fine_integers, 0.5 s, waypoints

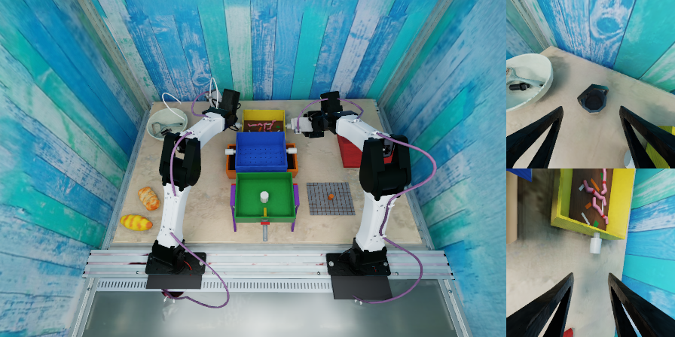R 526 -165 95, 53 39 -75, 79 9 60, 43. L 597 213 106, 69 45 -56, 52 -85 -3, 78. Camera -108 22 852, 49 3 -87, 1 -100 -2
52590,-16487,9516,17343,21768,10076,4336,59735,21331,10593,-24644,-6792,-12891,7803

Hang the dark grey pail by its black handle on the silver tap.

55413,-14738,7803,17666,21594,12010,4436,62131,22324,10033,-23906,-7309,-13922,7770
